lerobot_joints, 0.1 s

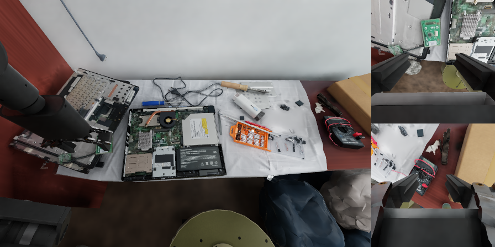R joints -58 51 107 -88 51 121 -30, 483 -491 128, 20 29 -94, 43 -88 -18, 53. L joints -126 -79 112 -112 -34 140 -39, 404 423 131, -1 1 -100, 1 -100 -1, 78. Camera 240 184 555, 48 -5 -88, -6 -100 2
{"right_j1.pos": -58.4, "right_j2.pos": 50.7, "right_j3.pos": 106.5, "right_j4.pos": -88.0, "right_j5.pos": 51.4, "right_j6.pos": 120.8, "right_j7.pos": -29.5, "right_grip.pos": 69, "left_j1.pos": -125.9, "left_j2.pos": -78.6, "left_j3.pos": 111.6, "left_j4.pos": -112.3, "left_j5.pos": -33.7, "left_j6.pos": 139.7, "left_j7.pos": -39.0, "left_grip.pos": 100}

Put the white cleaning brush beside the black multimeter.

{"right_j1.pos": -52.2, "right_j2.pos": 62.6, "right_j3.pos": 98.8, "right_j4.pos": -77.5, "right_j5.pos": 42.0, "right_j6.pos": 113.0, "right_j7.pos": -26.4, "right_grip.pos": 70, "left_j1.pos": -125.9, "left_j2.pos": -78.6, "left_j3.pos": 111.6, "left_j4.pos": -112.3, "left_j5.pos": -33.7, "left_j6.pos": 139.7, "left_j7.pos": -39.0, "left_grip.pos": 100}
